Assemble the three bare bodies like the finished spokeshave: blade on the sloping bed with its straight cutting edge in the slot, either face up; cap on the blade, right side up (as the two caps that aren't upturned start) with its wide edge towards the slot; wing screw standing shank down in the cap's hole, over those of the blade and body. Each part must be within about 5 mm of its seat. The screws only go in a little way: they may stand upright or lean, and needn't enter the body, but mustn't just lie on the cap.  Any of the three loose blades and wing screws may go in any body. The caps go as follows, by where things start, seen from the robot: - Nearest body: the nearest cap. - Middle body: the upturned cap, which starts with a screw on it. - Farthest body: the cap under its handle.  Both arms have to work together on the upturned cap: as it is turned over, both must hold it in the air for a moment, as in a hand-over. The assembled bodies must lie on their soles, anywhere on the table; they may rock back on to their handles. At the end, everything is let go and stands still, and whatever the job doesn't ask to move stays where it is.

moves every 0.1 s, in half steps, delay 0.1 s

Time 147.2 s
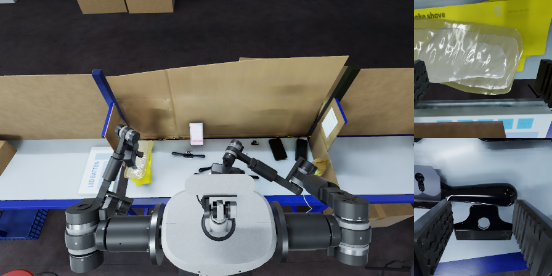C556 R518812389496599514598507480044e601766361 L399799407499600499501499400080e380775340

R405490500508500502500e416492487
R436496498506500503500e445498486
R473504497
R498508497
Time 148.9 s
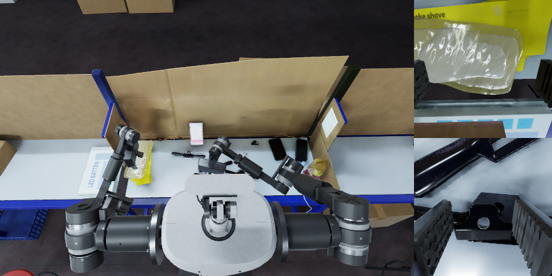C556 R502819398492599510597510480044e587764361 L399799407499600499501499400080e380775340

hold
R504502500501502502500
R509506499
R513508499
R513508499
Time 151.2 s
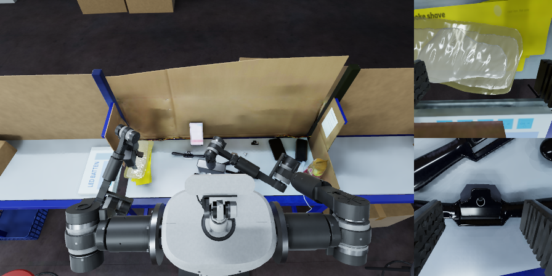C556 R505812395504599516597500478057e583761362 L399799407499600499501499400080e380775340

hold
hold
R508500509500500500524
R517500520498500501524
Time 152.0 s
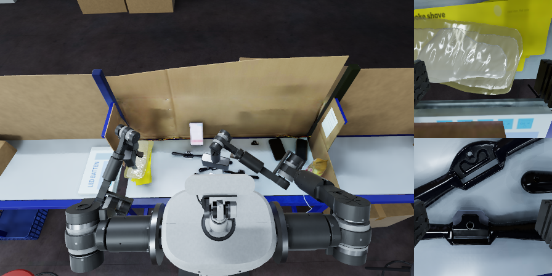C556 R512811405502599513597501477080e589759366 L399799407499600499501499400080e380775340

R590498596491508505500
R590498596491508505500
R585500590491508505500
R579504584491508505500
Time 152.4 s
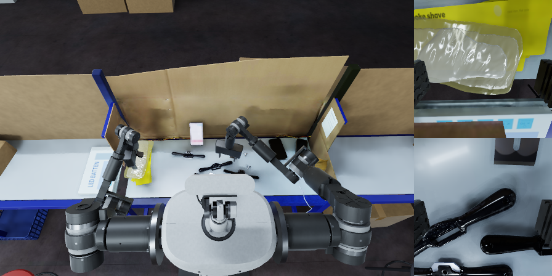C556 R529811423498600506596504473080e600755371 L399799407499600499501499400080e380775340

R561512564495506503500
R542516548497504502500e504494507
R520516523e493500500
R504516507
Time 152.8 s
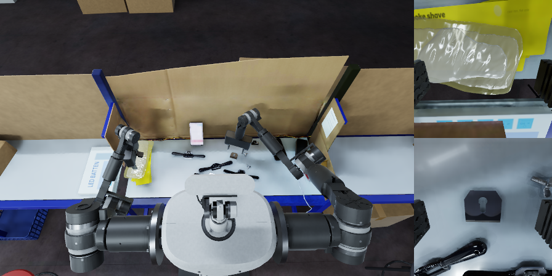C556 R541813436496600503595505469080e604752374 L399799407499600499501499400080e380775340

R498510501
hold
hold
hold
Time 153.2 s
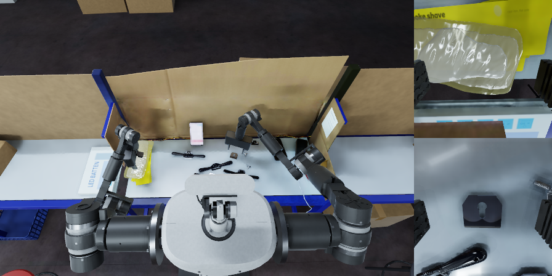C556 R540815436496600502595505469080e603753374 L399799407499600499501499400080e380775340

R499512498499500498495
R497524495496500498495
R496534493496498498492
R493542492498498497492
R494532494498500497492
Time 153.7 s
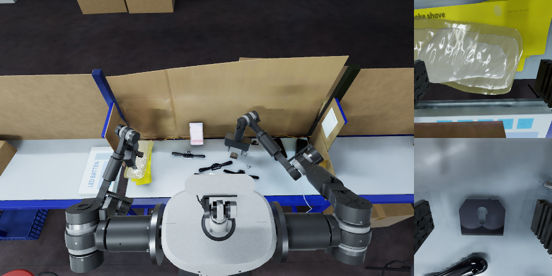C556 R540820436497600501595503469073e602753374 L399799407499600499501499400080e380775340

R495518496499500498492
R497506499500500500492
R499502498500500500492
R500500500500500500492
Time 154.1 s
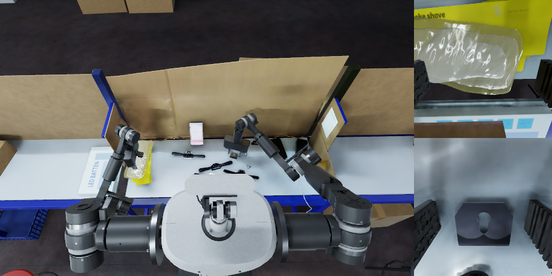C556 R539823435498600500595502469062e600754373 L399799407499600499501499400080e380775340

R500500500500500500494
hold
hold
hold
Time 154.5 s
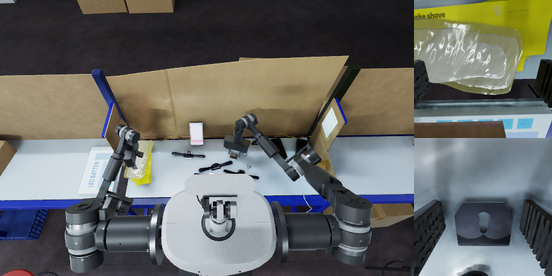C556 R539824435498600500595502469056e600754373 L399799407499600499501499400080e380775340

hold
R500502500
R498504501
hold
R499504498
hold
R499504498
R500500500
R500500500
hold
R500500500
R501498497
R501496497
hold
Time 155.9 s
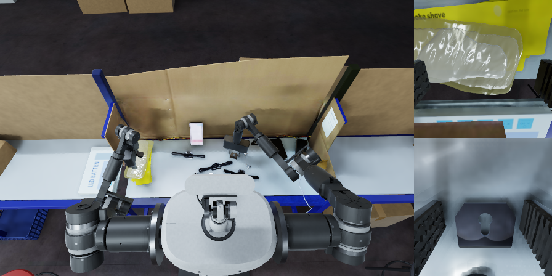C556 R539824435498600500595502469056e600754373 L399799407499600499501499400080e380775340

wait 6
R500502500
R500504500
hold
R499504498
hold
R500500500
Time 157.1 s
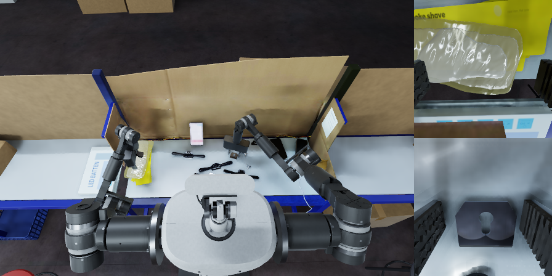C556 R539824435498600500595502470056e600754373 L399799407499600499501499400080e380775340

hold
hold
hold
hold
R500502500
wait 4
R500500500500500500495
R500500500500500500495
R500502500500500500492
R500502500500500500492
R502498499500500500492
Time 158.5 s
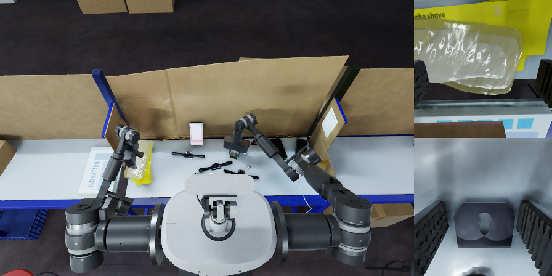C556 R539824435499600500595501469049e600754373 L399799407499600499501499400080e380775340

R501498497500500500492
R499500498500500500492
R500500500500500500492
R500500500500500500495
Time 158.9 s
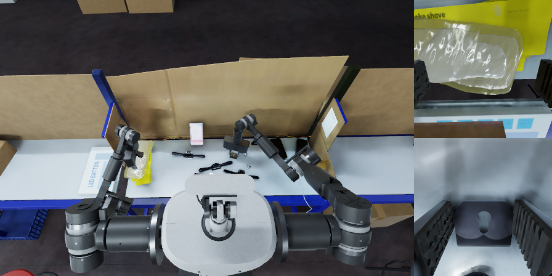C556 R539824435498600501595502470043e600754373 L399799407499600499501499400080e380775340

R500500500500500500495
R500500500500500500506
hold
hold
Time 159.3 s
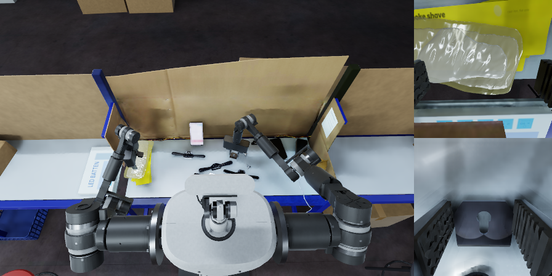C556 R539824435498600501595502470043e600754373 L399799407499600499501499400080e380775340

hold
R498494501
R498490501
R493478495504496500500
R488466488511494498500
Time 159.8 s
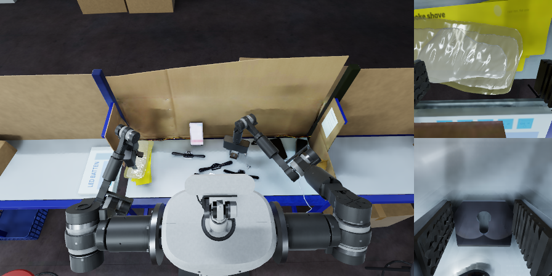C556 R538823434499600501595501470043e600755372 L399799407499600499501499400080e380775340

R478462462526484497500
R468464437537474492500
R456478408553466488500
R446484391564460486500
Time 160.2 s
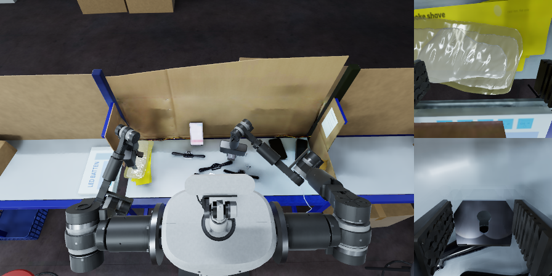C556 R533815425502597523599503483043e605759368 L399799407499600499501499400080e380775340

R441488382564456486500
R440488389559458486500e497544451
R447494417545468490500e485532462
R451498440531476494500
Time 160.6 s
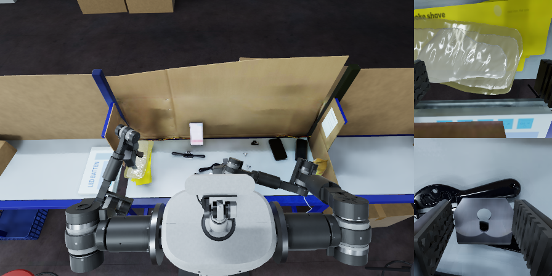C556 R522811405499577564599493510043e609768360 L399799407499600499501499400080e380775340

R471498478518486494500
R482502497506494499500
R492500502
hold
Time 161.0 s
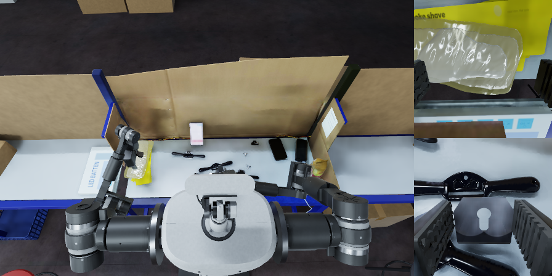C556 R517811401494569572598489518043e606769358 L399799407499600499501499400080e380775340

hold
hold
R497500515
R495500531
R492500553502502499500
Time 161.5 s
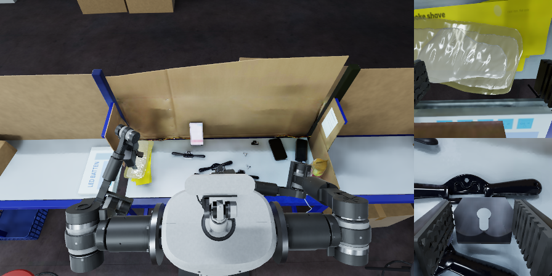C556 R516811403494569572598490518043e605769358 L399799407499600499501499400080e380775340

R487500565504502500500
R485502562
R486508552
R487512529
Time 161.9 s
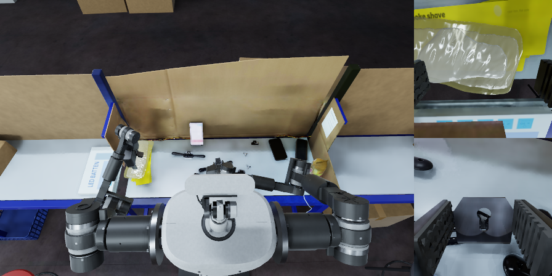C556 R514812414495568573598489517043e603767361 L399799407499600499501499400080e380775340

R491514508
R494510501
R498504501
hold
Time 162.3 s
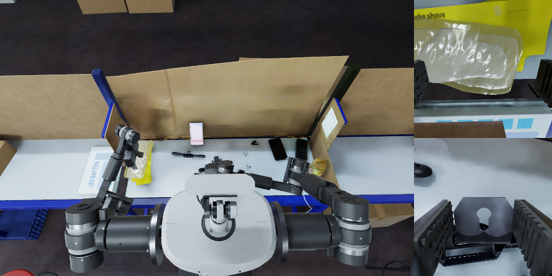C556 R512814417495568574598489517043e601766361 L399799407499600499501499400080e380775340

hold
R499504498
R499508498
R496516498
R494520497
R491514496
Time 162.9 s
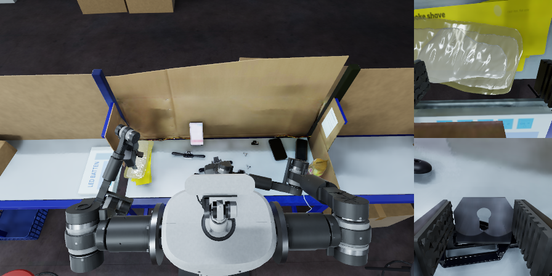C556 R511816417495567574598489517043e601767360 L399799407499600499501499400080e380775340

R488508495497498502500
R492506498492490509500
R497506502490484515500
R509506508493488511500
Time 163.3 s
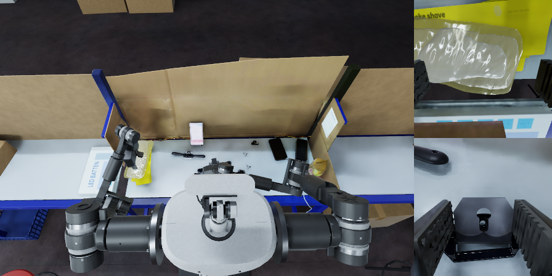C556 R508818415487570570597495523043e602767360 L399799407499600499501499400080e380775340

R509504508492492507500
R505502504495496503500
R506502503
hold
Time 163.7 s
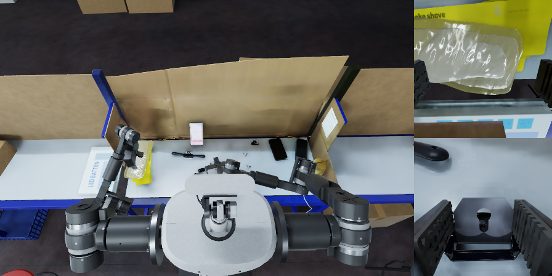C556 R509819416480572566596501528043e609766361 L399799407499600499501499400080e380775340

hold
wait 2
R500500500500500500514
R499500498500500500512
hold
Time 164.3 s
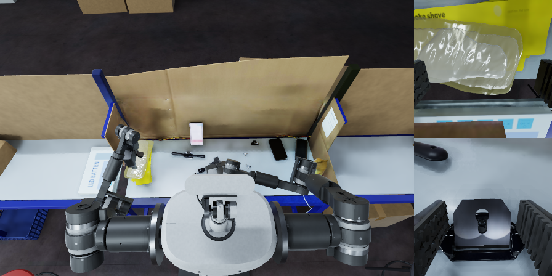C556 R509819416480572566596501528054e609766361 L399799407499600499501499400080e380775340

hold
R500496496
R501490490
R510482501494500497500
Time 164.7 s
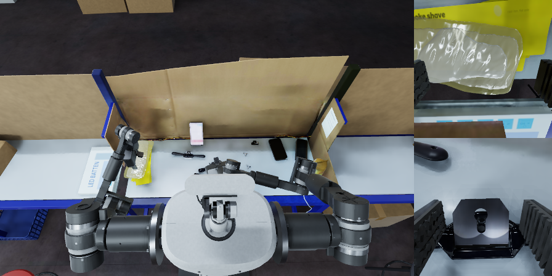C556 R509818416480572566596501528056e609766361 L399799407499600499501499400080e380775340

R519480512485500495500
R522482529485500495500
R523488535485500495500
R516502528486502496500
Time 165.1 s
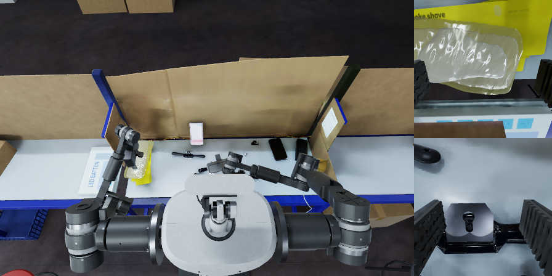C556 R512816418483579558596500529056e610763365 L399799407499600499501499400080e380775340

R506512518490502499500
R498514513486500496500
R495512512483500494500
R495508515484500496500
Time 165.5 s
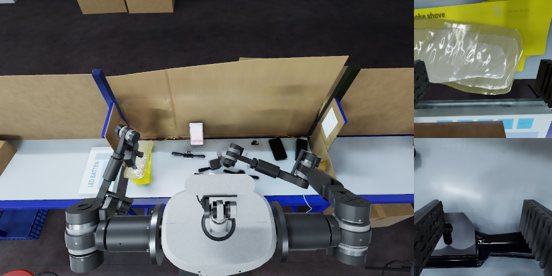C556 R514819421486586550596500528056e609760367 L399799407499600499501499400080e380775340

R495508512484500496500
R497506511489502497500
R495502507495502499500e486502499
hold
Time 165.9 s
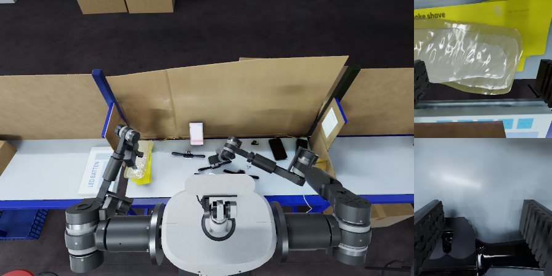C556 R514820424489590541596500528056e605758369 L399799407499600499501499400080e380775340

hold
hold
R500498500
R500496500
hold
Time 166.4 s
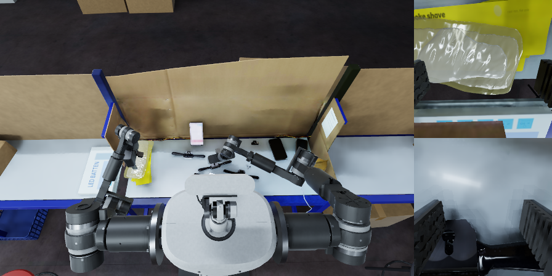C556 R513820424489591541596500527056e604758369 L399799407499600499501499400080e380775340

R500496500
R500496500
R500496500
R500496500
R500496500
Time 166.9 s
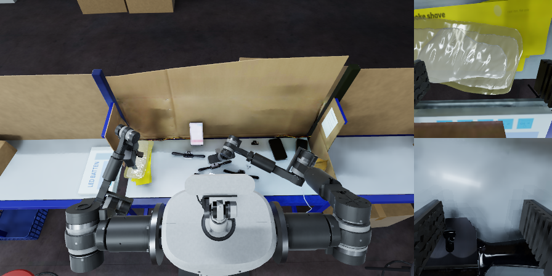C556 R513819424489591540596500527056e604758369 L399799407499600499501499400080e380775340

R500494500
R496482493492500498500
R491470484484500496500
R484466477473500493500
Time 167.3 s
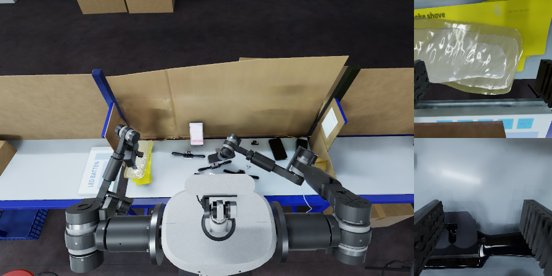C556 R513817422490593536596500528056e602756370 L399799407499600499501499400080e380775340

R480468470464500491500
R484478484479500496500
R490490499
hold
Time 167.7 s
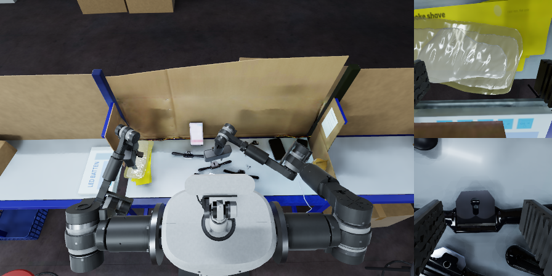C556 R510812418494598520596500528056e595751373 L399799407499600499501499400080e380775340

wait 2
R516500507501510502495
R529498513501518506495
R562498531501538513500
R591498544501556518500
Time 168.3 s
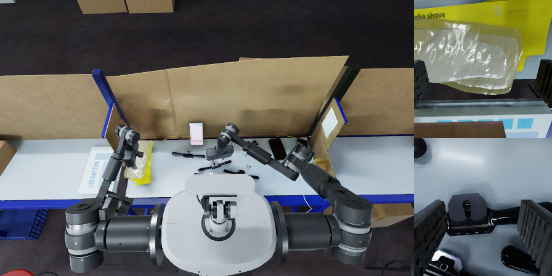C556 R514811420492598521598504517052e599753372 L399799407499600499501499400080e380775340

R616500555503568521500
R625498559504576523500
R632498560502578524500e580548454
R630498561503576526500e568546449
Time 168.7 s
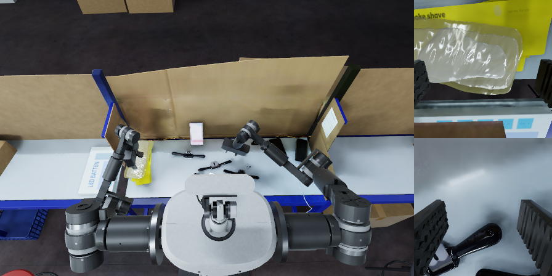C556 R536810431489595528592521467052e616759368 L399799407499600499501499400080e380775340

R628500557502578527500
R629498559502578524500
R626498558502574524500
R620500555502572524500
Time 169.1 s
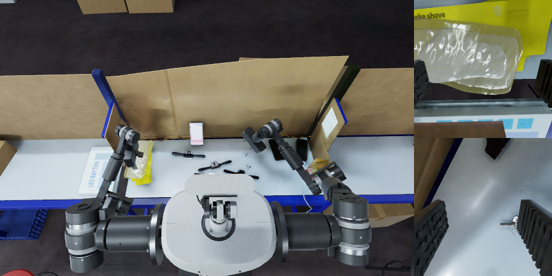C556 R562809444489592537554536424052e627766360 L399799407499600499501499400080e380775340

R594510542501558518500e506526471
R566518531501542513500e490526476
R530522515501524509500
R510522506499508503500
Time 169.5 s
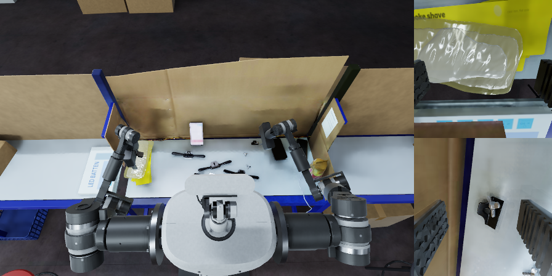C556 R580811453493591542517542411052e630771354 L399799407499600499501499400080e380775340

R500512500
hold
hold
hold
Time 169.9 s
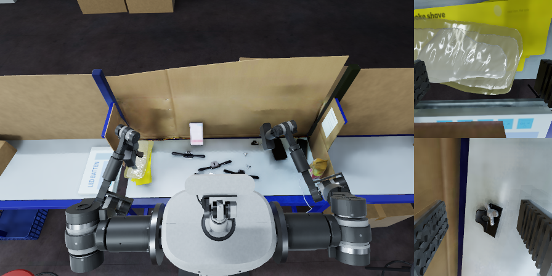C556 R581813453493591541515542410052e630771354 L399799407499600499501499400080e380775340

R497512502500496500495
R492522502500492500495
R491534501500490500492
R488542500500488500492
R492532498500494500492
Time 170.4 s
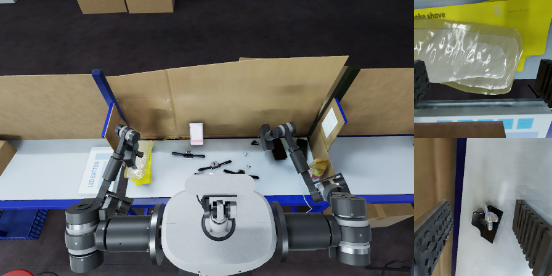C556 R579819454490590541522543412043e630772353 L399799407499600499501499400080e380775340

R494518497500498500492
R497508499500500500492
R500504500500500500492
R500500500500500500492
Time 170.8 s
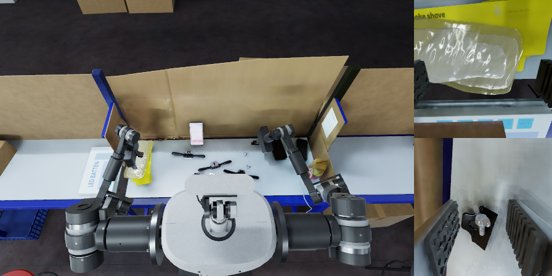C556 R578821454490590541522543412034e629773352 L399799407499600499501499400080e380775340

R499500498500500500492
R500500500500500500492
R500500500500500500492
R500500500500500500495
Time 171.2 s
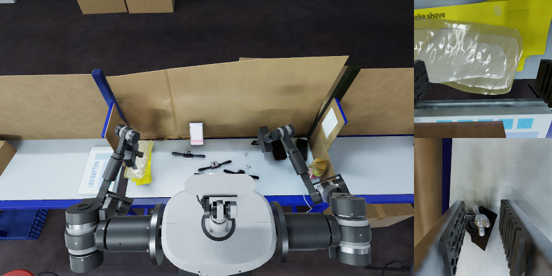C556 R578821454490590541522543412023e629773352 L399799407499600499501499400080e380775340

hold
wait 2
R500500500500500500495
R500500500500500500495
R500500500500500500495
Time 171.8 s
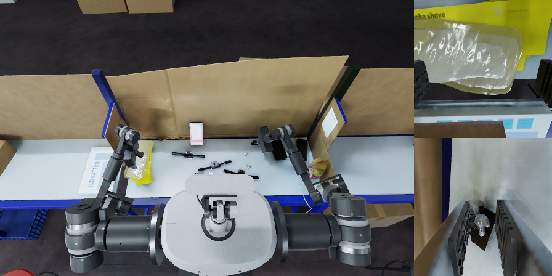C556 R578821454490590541522543412018e629773352 L399799407499600499501499400080e380775340

R500500500500500500495
R500500500500500500495
R500500500500500500495
R500500500500500500495
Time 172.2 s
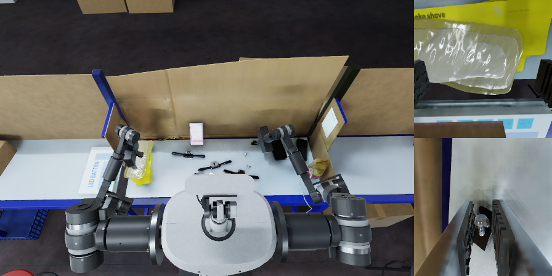C556 R578821454490590541522543412012e629773352 L399799407499600499501499400080e380775340

R500500500500500500495
R500500500500500500495
R500500500500500500495
hold
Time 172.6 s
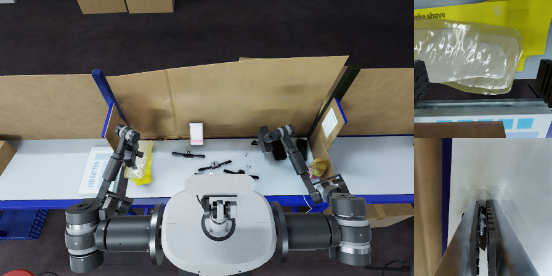C556 R578821454490590541522543412004e629773352 L399799407499600499501499400080e380775340

hold
hold
R500500500500500500507
hold
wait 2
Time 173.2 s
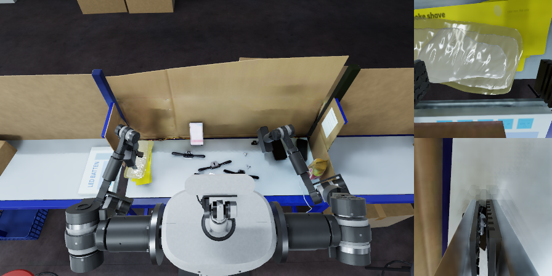C556 R578821454490590541522543412005e629773352 L399799407499600499501499400080e380775340

R500496500
R499490498
R485482490500492500500
R471476482500484500500
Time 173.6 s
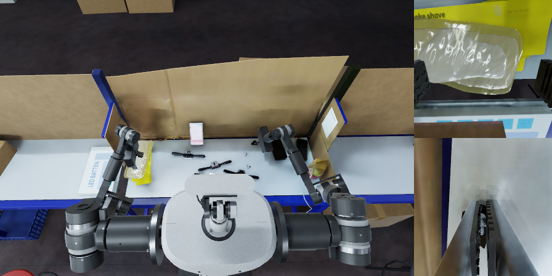C556 R577820453489591541523542412005e629773352 L399799407499600499501499400080e380775340

R445478465500470500500
R423482452500458500500
R406492441500450500500
R396498436500446500500
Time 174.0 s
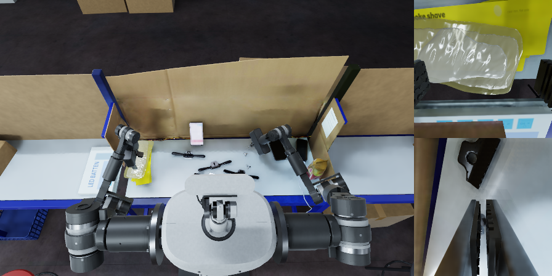C556 R564816445479591537544542421004e629773352 L399799407499600499501499400080e380775340

R405504440500450500500e472510496
R420506450500458500500e467510496
R443510466499474503500
R466516478498484501500
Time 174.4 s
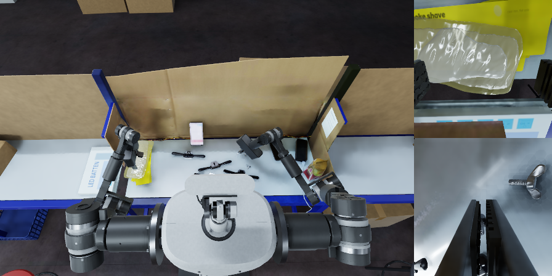C556 R546816434468590528568543440004e625774352 L399799407499600499501499400080e380775340

R485516490500492500500
R496512498
R502506499
hold
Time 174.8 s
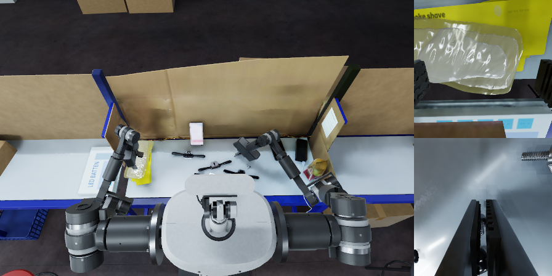C556 R543819432466590527571543444004e624774351 L399799407499600499501499400080e380775340

hold
hold
R500500500500500500540
R500500500499500498540
R501498502499500498526
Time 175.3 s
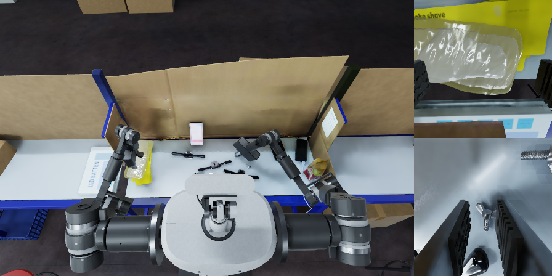C556 R544819432467591526571542444029e624774351 L399799407499600499501499400080e380775340

R499496503500500500506
R499488503
R501482502
R503472501482500478500
